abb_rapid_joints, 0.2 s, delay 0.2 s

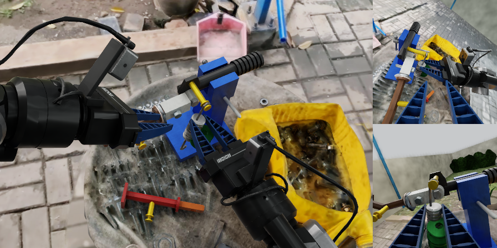R joints -12 -38 24 -114 -13 4 -54, 487 -62 172, 81 59 7, 58 -77 -26, 27. L joints -90 80 -72 -113 -56 -29 -93, 426 12 271, 33 -79 -51, -71 -57 42, 31. Camera 94 1 849, 50 -5 -87, 3 -100 7
T_ROB_R: MoveAbsJ [-11.8,-37.8,23.9,-114.3,-12.9,4.2,-54.2], vmax, fine, tool0;
T_ROB_R: g_MoveTo 26.7;
T_ROB_L: MoveAbsJ [-90.2,79.8,-72.0,-113.2,-55.7,-28.6,-92.9], vmax, fine, tool0;
T_ROB_L: g_MoveTo 31.5;

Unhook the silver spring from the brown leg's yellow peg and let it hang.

T_ROB_R: MoveAbsJ [-12.9,-38.5,24.4,-109.7,-6.0,-2.1,-61.0], vmax, fine, tool0;
T_ROB_R: g_MoveTo 15.9;
T_ROB_L: MoveAbsJ [-52.7,84.7,-62.5,-138.8,-50.9,21.2,-93.5], vmax, fine, tool0;
